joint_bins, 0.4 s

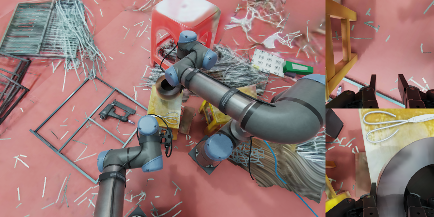R joints -95 -84 -118 -80 105 -126, 356 -371 372, -17 27 -95, 88 47 -3, 34. L joints -126 -86 -127 -58 90 103, 244 -71 319, -1 0 -100, -64 77 0, 32. Camera 73 19 1208, 29 -27 -92, -69 -72 0

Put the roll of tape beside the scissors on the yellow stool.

133 127 125 131 126 127 0 128 128 128 128 128 128 93
